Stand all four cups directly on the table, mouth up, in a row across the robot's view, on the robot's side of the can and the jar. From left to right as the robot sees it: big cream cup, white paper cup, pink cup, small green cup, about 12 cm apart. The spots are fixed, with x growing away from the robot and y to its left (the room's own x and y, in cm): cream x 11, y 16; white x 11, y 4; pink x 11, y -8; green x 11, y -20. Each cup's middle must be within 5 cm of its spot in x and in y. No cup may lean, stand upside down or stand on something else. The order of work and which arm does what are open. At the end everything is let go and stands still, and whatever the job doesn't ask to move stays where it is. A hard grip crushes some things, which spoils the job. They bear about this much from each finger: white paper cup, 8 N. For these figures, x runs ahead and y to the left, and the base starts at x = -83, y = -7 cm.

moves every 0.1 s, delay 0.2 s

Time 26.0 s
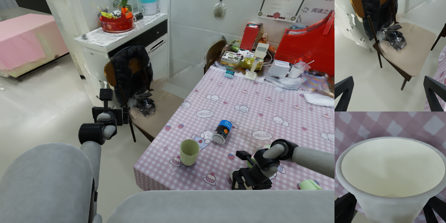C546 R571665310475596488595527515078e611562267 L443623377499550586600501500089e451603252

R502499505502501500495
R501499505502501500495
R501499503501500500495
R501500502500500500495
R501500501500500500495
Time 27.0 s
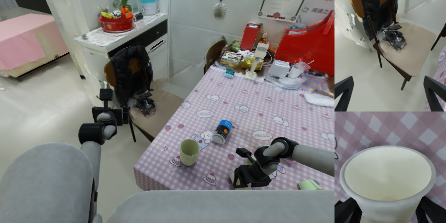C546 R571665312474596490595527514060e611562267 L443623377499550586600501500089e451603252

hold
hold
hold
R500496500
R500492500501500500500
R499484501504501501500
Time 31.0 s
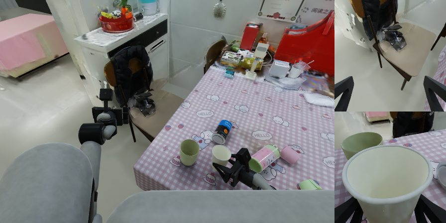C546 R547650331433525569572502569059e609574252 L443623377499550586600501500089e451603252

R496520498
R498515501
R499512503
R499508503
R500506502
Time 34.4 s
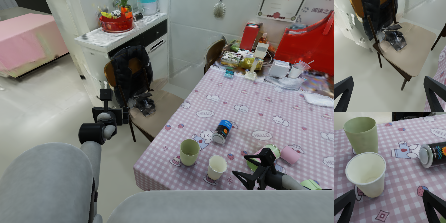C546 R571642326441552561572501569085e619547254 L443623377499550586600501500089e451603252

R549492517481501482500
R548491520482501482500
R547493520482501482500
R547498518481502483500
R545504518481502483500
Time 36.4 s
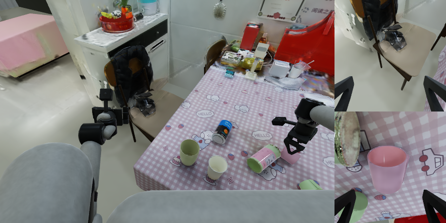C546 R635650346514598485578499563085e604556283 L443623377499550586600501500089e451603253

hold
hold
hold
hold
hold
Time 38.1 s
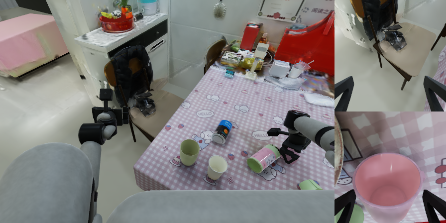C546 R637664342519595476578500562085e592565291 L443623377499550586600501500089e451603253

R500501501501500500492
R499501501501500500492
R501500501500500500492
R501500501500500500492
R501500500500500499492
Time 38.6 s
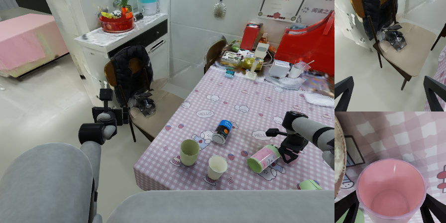C546 R636665343520595476578500563071e592566292 L443623377499550586600501500089e451603253

R498500502501499500492
R499500502501500500492
R501498501500501500492
R503499499500501499492
R500500500500500500495
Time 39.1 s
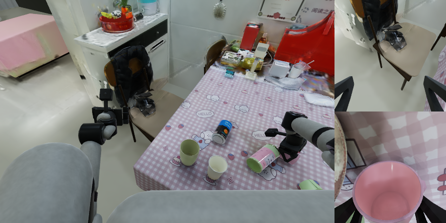C546 R637665343520595477578499563059e592566292 L443623377499550586600501500089e451603253

R499500500500500500495
R501498500500500500506
R502495501
R503490502
R509485501
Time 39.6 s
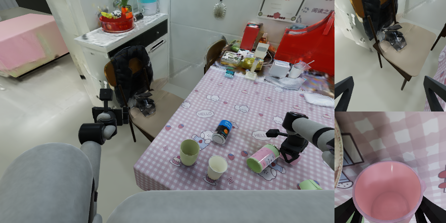C546 R636665343520595477577500563059e593565291 L443623377499550586600501500089e451603253

R511479502503501502500
R510476502504501503500
R513470500508501505500
R512467500511501508500
R515467497513501508500
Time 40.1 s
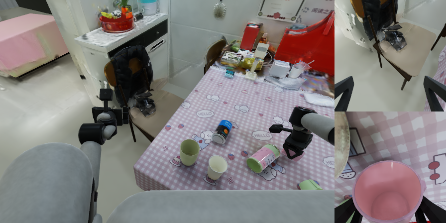C546 R636657345513598483577501564059e601559285 L443623377499550586600501500089e451603253

R514472493512501508500
R510480493509500507500
R508484497507500505500
R504492498504500503500
R503498498
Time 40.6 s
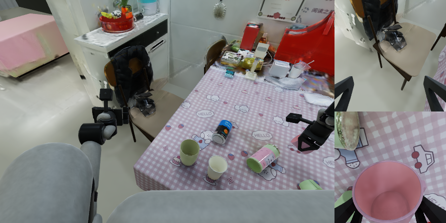C546 R640643345499600502578499563059e613549274 L443623377499550586600501500089e451603253

hold
hold
hold
hold
hold
hold
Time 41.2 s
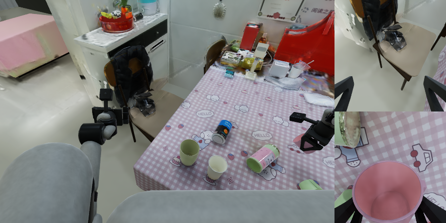C546 R640643344498600503578500563059e615546271 L443623377499550586600501500089e451603252

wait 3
R491496497503500502500
R483491493506500505500
R470486485511498510500
R464485476513498512500
R457487468515498514500
R455487468516498515500
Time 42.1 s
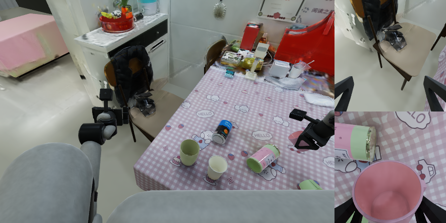C546 R627637342484597520576499565059e618538264 L443623377499550586600501500089e451603252

R452490469517498517500
R451494471518498517500
R448504471518498517500
R445511471518498518500
R446522472517498517500
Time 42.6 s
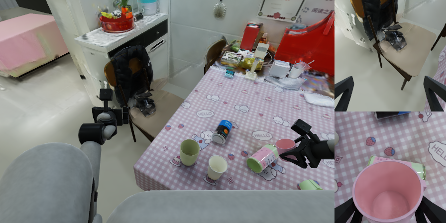C546 R602633329456575549574499567059e619528256 L443623377499550586600501500089e451603252

R444531473517497517500
R450541474514497516500
R453546476512497515500
R464544484509498511500
R471541489507499508500
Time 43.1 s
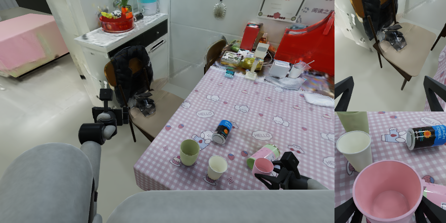C546 R579647317437544564571498570059e618548253 L443623377499550586600501500089e451603252

R481534493504499505500
R485529494501498503500
R489519496500498502500
R493513499
R493509498
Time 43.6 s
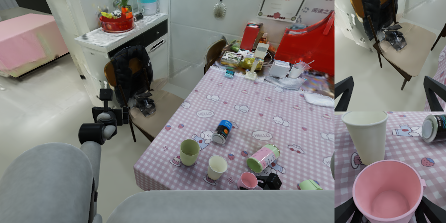C546 R573663315436535568572498569059e611571249 L443623377499550586600501500089e451603252

R493507498
R493506496
R493504495
R494504495499497500500
R494504495499497500500
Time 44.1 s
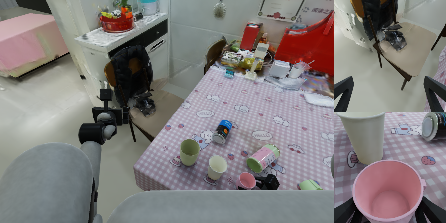C546 R573664316436533569572498569059e609574249 L443623377499550586600501500089e451603252

R495504496
R496504496
R497504496
R497504496
R498504496
R498504496499499500525
R498504496499499500525
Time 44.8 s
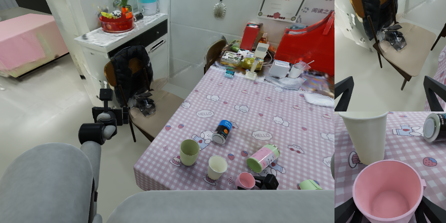C546 R572664316434533568571498570059e609574249 L443623377499550586600501500089e451603252

R498501498499500500516
R499498501
R500498502
R501498503
R501498502
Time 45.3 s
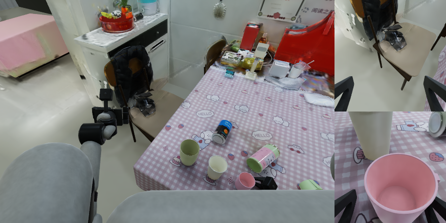C546 R571666314434534566571499571083e609574249 L443623377499550586600501500089e451603252

R503495499
R505491498
R511484493
R515477490
R523468490500503499500
R530464491499505499500
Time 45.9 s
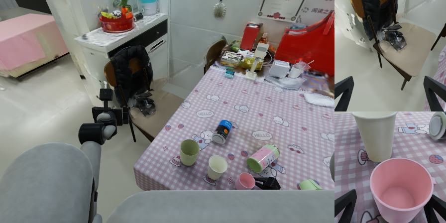C546 R572660311433534566570500571083e612568249 L443623377499550586600501500089e451603252

R540463494497509498500
R547465498495514498500
R555472500494518497500
R560478501494520497500
R562488499494521496505
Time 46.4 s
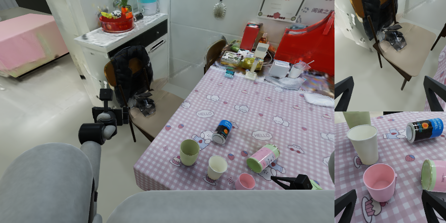C546 R591645307446540574582503558083e619550250 L443623377499550586600501500089e451603252

R562494497494520496505
R560503494494520496500
R559508491495519496500
R553514489495517496500
R547518487495515497500
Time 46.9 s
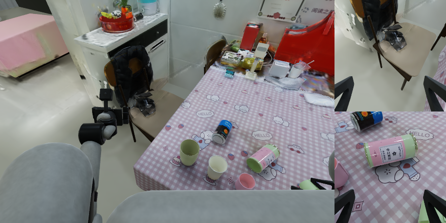C546 R621643306478550584597502524087e620541251 L443623377499550586600501500089e451603252

R532518489497511498500
R520515493498508499500
R509509496499505501500
R505504499
hold
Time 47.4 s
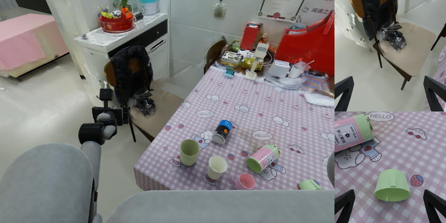C546 R636649302495555583600499507087e620544250 L443623377499550586600501500089e451603252

hold
hold
hold
hold
hold
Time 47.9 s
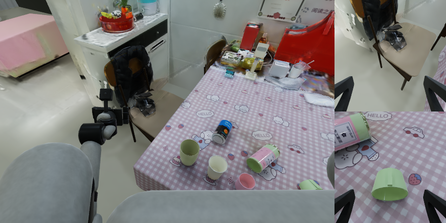C546 R637649302495555583600499506087e620545250 L443623377499550586600501500089e451603252

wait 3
R499504502
R499509505
R498516509
R497521511499499500500
R495522512
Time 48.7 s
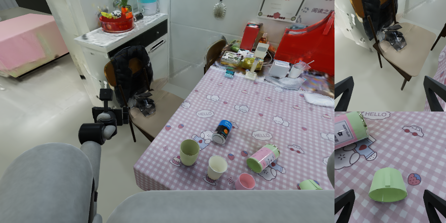C546 R638653304497555583600499505087e619548250 L443623377499550586600501500089e451603252

R494522513
R495518511
R495516509
R496511506
R497507505
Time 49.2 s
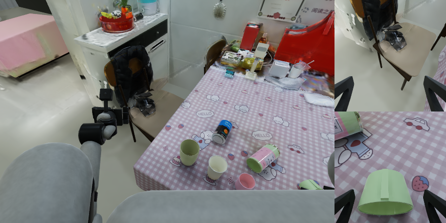C546 R637662309496556583600499505087e617557249 L443623377499550586600501500089e451603252

R496504502500498500495
R497501502501499500495
R498500501500499499492
R499499500500499499492
R499499500500499500492
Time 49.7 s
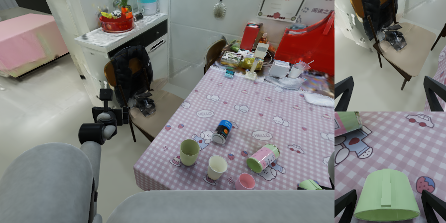C546 R636665311496556583600499506080e616560249 L443623377499550586600501500089e451603252

R499499500500499500492
R500499500500500499492
R500499500500500500492
R501499501501500500492
R500499501501500500492
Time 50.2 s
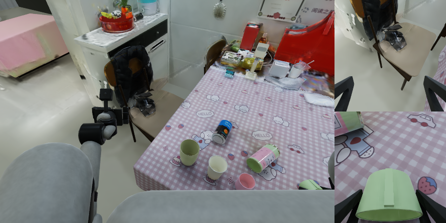C546 R636665311495556583600499506064e616560249 L443623377499550586600501500089e451603252

R500500500500500500495
R500500500500500500495
R500496500500500500506
R500492500
R500484500496500499500
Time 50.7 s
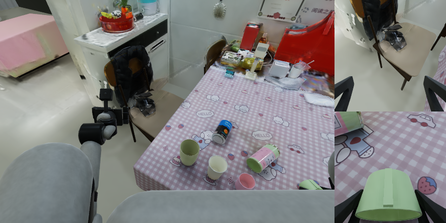C546 R636665311495556583600499506063e617558250 L443623377499550586600501500089e451603252

R503476501494500499500
R508466504490500498500
R510461504486501497500
R508461504484501496500
R508463504485501496500
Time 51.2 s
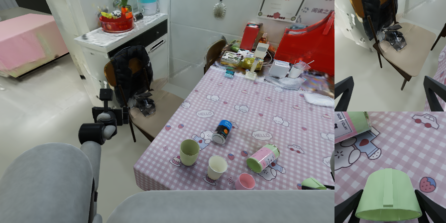C546 R634655309493568573600501508063e619544252 L443623377499550586600501500089e451603252

R507471503489501497500
R506479501492501498500
R504490499495501499500
R502496500
hold
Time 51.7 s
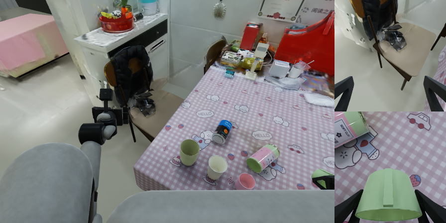C546 R636643310496580559600499508063e619525254 L443623377499550586600501500089e451603252

hold
hold
R498500499498497501500
R496500499496493502500
R493501498492487504500
R492501499490482504500
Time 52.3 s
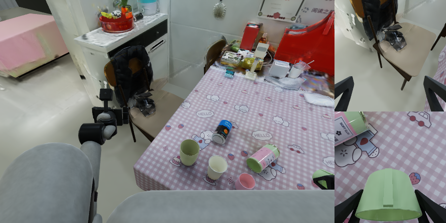C546 R634644309493583556599501510063e619524254 L443623377499550586600501500089e451603252

R494500498489479503500
R492502495488477504500
R490503495487477504500
R489504496487477503500
R484506497488476502500
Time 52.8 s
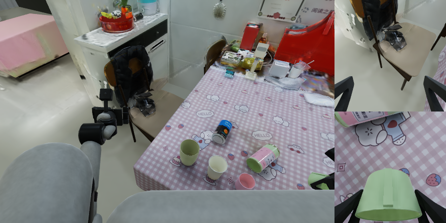C546 R630645307471591531589514543063e619524255 L443623377499550586600501500089e451603252

R485506496488476501500
R485506495488476500500
R484506495488476499500
R481507495490475497500
R480508495491475496500
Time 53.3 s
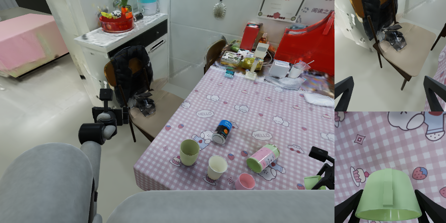C546 R625647304466594496565527571063e620528257 L443623377499550586600501500089e451603252

R481507495491476494500
R482507496493476492500
R480507495495476490500
R481507495497477489500
R480507495500478487500
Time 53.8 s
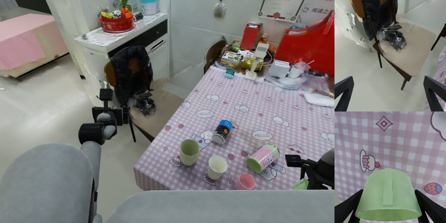C546 R617650302487595472534531589063e620533257 L443623377499550586600501500089e451603252

R480509492501480485500
R476510491505482484500
R476510492508484484500
R476512492511487486500
R478513494514490486500
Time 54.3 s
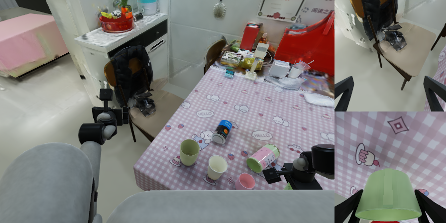C546 R609652300525595479509519598063e620540256 L443623377499550586600501500089e451603252

R481517494512493490500
R483521495509495494500
R490522498505498497500
R496523498502500498500
R497519499
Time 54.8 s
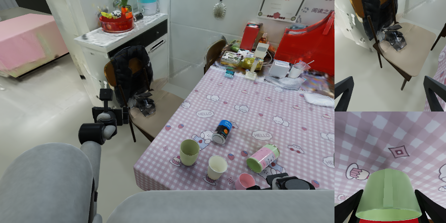C546 R601660298542591501499500600063e618554253 L443623377499550586600501500089e451603252

R497514500
R497510499
R499507500
R499504501
R499502502
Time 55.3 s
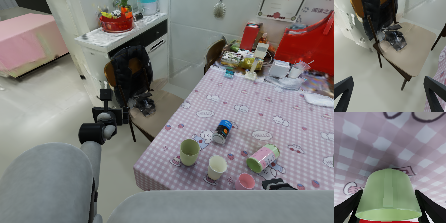C546 R601666297543590500500500600063e616560252 L443623377499550586600501500089e451603252

R498502501
R499502501
R499502500
R499502499
R499502499
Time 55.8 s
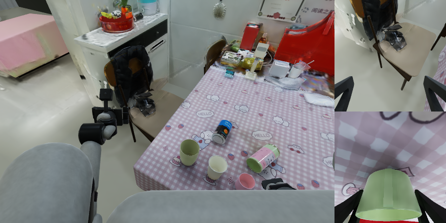C546 R601666298543590500500499600063e615561252 L443623377499550586600501500089e451603252

R499502499
R498502499500499501525
R498502499500499501525
R500501500500500500516
R501499501
hold
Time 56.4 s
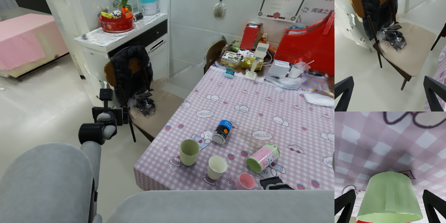C546 R601667297543590501499500600087e616561251 L443623377499550586600501500089e451603252

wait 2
R500495500
R499491500
R497482501
R498475499
R498465500
R498459501
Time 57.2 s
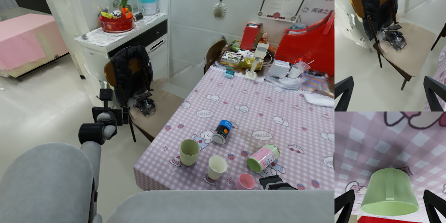C546 R598662297541591500499500600087e617557252 L443623377499550586600501500089e451603252

R499457502
R501458502
R502467501e501467506
R503475501e499473506
R503486505
